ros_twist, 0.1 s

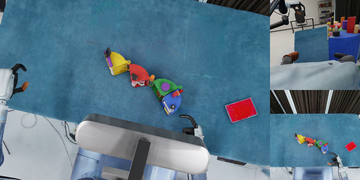R 287 -160 108, 25 96 -13, 96 -26 -11, 82, tips 0 84 130, -8 154 136, -13 79 74, -29 85 66, -47 88 59. L 332 440 224, 46 -38 -80, 89 24 40, 39, tips -1 98 118, 14 134 135, 23 76 92, 36 81 76, 55 87 71. Camera 216 -5 1103, 18 4 -98, 23 -97 0

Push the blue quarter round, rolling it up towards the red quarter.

right_twist: {linear: {x: 0.066, y: -0.022, z: -0.025}, angular: {x: -0.28, y: -0.25, z: 0.21}}
right_gripper: {position: 0.089}
right_thumb: {thumb_x: 0.000, thumb_y: 0.000, thumb_z: 0.000}
right_index: {index_x: 0.000, index_y: 0.000, index_z: 0.000}
right_middle: {middle_x: 0.000, middle_y: 0.000, middle_z: 0.000}
right_ring: {ring_x: 0.000, ring_y: 0.000, ring_z: 0.000}
right_little: {little_x: 0.000, little_y: 0.000, little_z: 0.000}
left_twist: {linear: {x: 0.000, y: 0.000, z: 0.000}, angular: {x: 0.00, y: 0.00, z: 0.00}}
left_gripper: {position: 0.045}
left_thumb: {thumb_x: 0.000, thumb_y: 0.000, thumb_z: 0.000}
left_index: {index_x: 0.000, index_y: 0.000, index_z: 0.000}
left_middle: {middle_x: 0.000, middle_y: 0.000, middle_z: 0.000}
left_ring: {ring_x: 0.000, ring_y: 0.000, ring_z: 0.000}
left_little: {little_x: 0.000, little_y: 0.000, little_z: 0.000}
